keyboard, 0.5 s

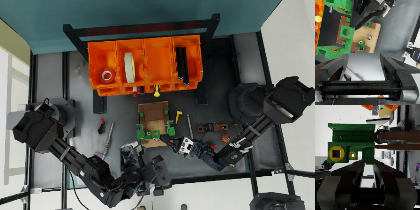R 23 785 54, -91 0 42, 0 100 -1, 12. L -36 713 -13, 34 86 39, 35 27 -90, 55. Camera 1043, 0 98 22, 100 0 0

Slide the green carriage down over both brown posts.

R> a1 f13 s1 x12
